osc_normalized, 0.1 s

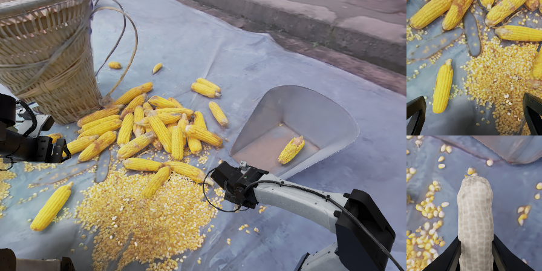R 263 -188 99, 46 -18 -87, -35 -94 1, 27. L 277 399 305, 47 1 -88, 1 -100 -1, 98. Camera -119 -35 798, 70 -2 -72, -1 -100 2

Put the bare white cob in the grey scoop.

[0.057, -0.034, 0.017, 0.001, -0.002, -0.014, 1.00, 0.000, 0.000, 0.000, 0.000, 0.000, 0.000, -1.00]
